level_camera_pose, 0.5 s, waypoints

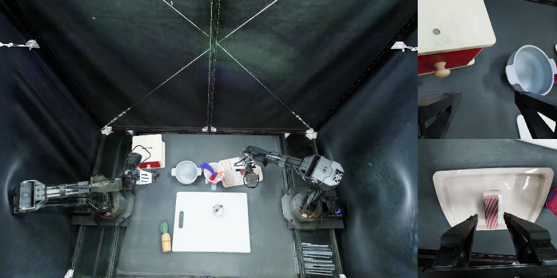R 203 1159 405, 1 100 -1, -98 1 -19, 46. L -246 1100 352, 46 75 47, 89 -41 -21, 62. Camera 1212, 2 90 44, 100 -2 0
R551790351501600499402501481046 L438775338546575547589459479062

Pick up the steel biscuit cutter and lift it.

R546783339490598480401492508047 L439775338546575547589459479062
